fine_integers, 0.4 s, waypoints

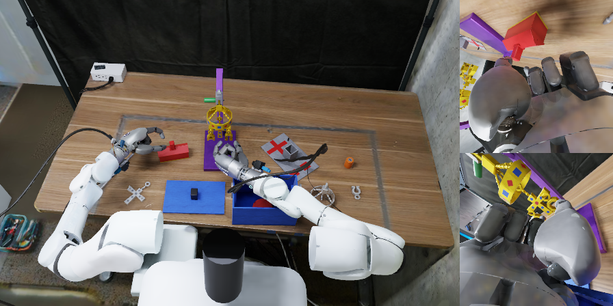R 535 61 152, 98 10 -16, 10 -99 -1, 38, tips 9 -136 240, 13 -187 243, 17 -136 140, 37 -141 133, 51 -143 120. L 554 306 100, 27 -72 -64, 94 33 4, 33, tips -38 142 238, -36 183 239, -8 145 143, 13 145 141, 30 153 122. Camera -339 -14 1292, 59 5 -81, 9 -100 1
53539,6114,15173,-23374,-1166,-19867,3816,874,-13577,23973,1302,-18681,24319,1683,-13602,13966,3659,-14054,13257,5097,-14301,11977,55439,30633,10030,13771,18986,-5991,3314,-3802,14196,23790,-3601,18329,23890,-786,14466,14269,1257,14468,14072,2967,15271,12207

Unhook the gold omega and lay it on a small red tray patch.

56803,6302,15110,-23272,-1299,-19955,4023,875,-13578,23973,1309,-18658,24314,1682,-13603,13964,3659,-14054,13257,5097,-14300,11978,55444,30643,10018,13776,18981,-5990,3511,-3792,14222,23784,-3581,18275,23878,-786,14466,14270,1259,14465,14076,2968,15270,12207
